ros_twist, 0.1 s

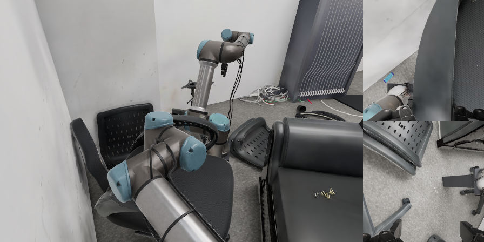R 25 -1040 551, 5 53 -85, 11 84 53, 88. L 144 249 657, 0 24 -97, 0 -97 -24, 51. Camera -29 683 1322, 17 -80 -57, -98 -21 0

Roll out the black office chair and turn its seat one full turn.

right_twist: {linear: {x: 0.000, y: 0.000, z: 0.000}, angular: {x: 0.00, y: 0.00, z: 0.00}}
right_gripper: {position: 0.088}
left_twist: {linear: {x: -0.056, y: -0.002, z: 0.000}, angular: {x: 0.01, y: -0.03, z: 0.22}}
left_gripper: {position: 0.011}
